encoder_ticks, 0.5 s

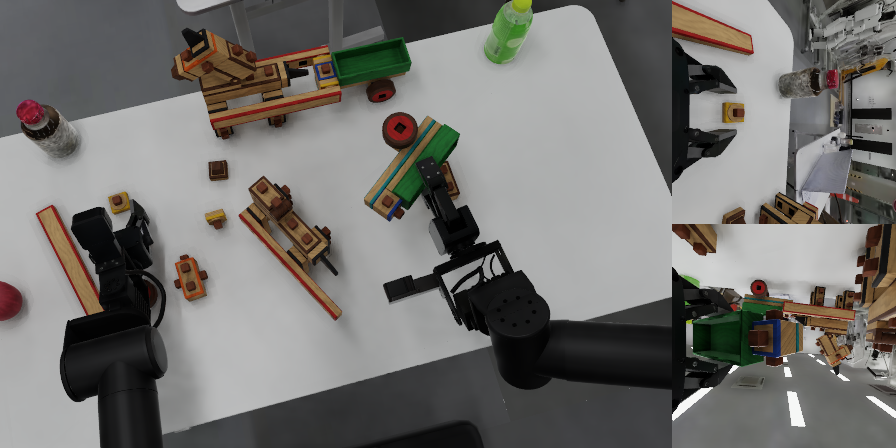R joints -38 -43 88 -103 20 57 -38, 529 -164 168, 99 14 2, -3 9 100, 52. L joints -20 15 -9 -58 20 16 6, 630 325 30, 86 9 -50, 10 -100 0, 50. Camera 239 46 1045, 27 -7 -96, -25 -97 0
1614,1559,3049,875,2277,2692,1619,52,1822,2221,1943,1384,2280,2224,2111,50

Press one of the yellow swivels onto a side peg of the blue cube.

1614,1559,3049,875,2277,2692,1619,11,1735,2219,1882,1544,2313,2144,2100,50
